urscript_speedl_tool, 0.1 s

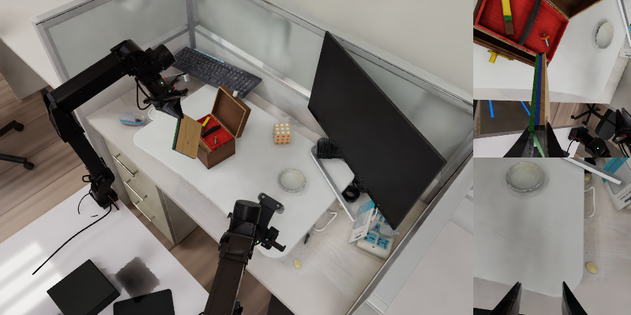R 83 933 470, 42 71 56, 80 1 -61, 36. L -176 827 792, 48 86 -15, 81 -50 -32, 12. Camera 1063, 0 79 61, 100 0 0

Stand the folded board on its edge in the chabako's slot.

speedl(in_tool([0.000, 0.000, 0.000, 0.00, 0.00, 0.00]), a=5) # right
rq_move(151) # right
speedl(in_tool([0.086, -0.033, 0.020, 0.16, -0.09, -1.34]), a=5) # left
rq_move(255) # left
